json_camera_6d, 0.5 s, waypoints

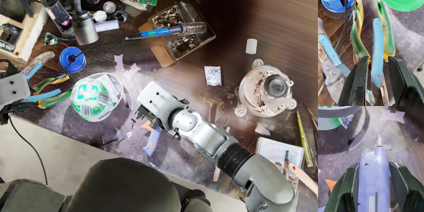R -14 -4 998, -49 -28 82, 63 -76 12, 33. L -273 -16 1000, 59 -3 81, 27 95 -16, 23. Camera 1017, 0 -15 -99
{"right": {"position": [-0.014, -0.004, 0.998], "rotation": [-0.595, -0.579, -0.558, 0.634, -0.764, 0.117], "gripper": 0.033}, "left": {"position": [-0.273, -0.016, 1.000], "rotation": [0.760, -0.314, -0.569, 0.270, 0.949, -0.163], "gripper": 0.023}}

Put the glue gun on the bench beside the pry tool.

{"right": {"position": [0.048, 0.007, 0.986], "rotation": [-0.260, -0.805, -0.534, 0.937, -0.344, 0.062], "gripper": 0.000}, "left": {"position": [-0.267, -0.026, 0.966], "rotation": [0.731, -0.290, -0.617, 0.240, 0.957, -0.166], "gripper": 0.022}}
